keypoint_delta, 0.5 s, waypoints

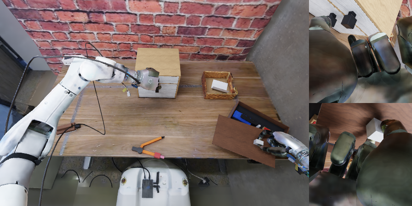R 496 701 211, -59 76 28, -39 3 -92, 18, tips 43 -146 237, 44 -173 238, 32 -140 150, 53 -143 143, 67 -149 120. L -16 613 491, 6 82 57, 100 -6 -1, 40, tips -9 141 240, -8 192 238, 4 149 142, 22 154 133, 41 162 118. Camera 833, 0 85 52, 100 0 0

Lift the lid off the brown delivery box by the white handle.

R360547494511499508520499544 L504488509496503499486496501i500501500
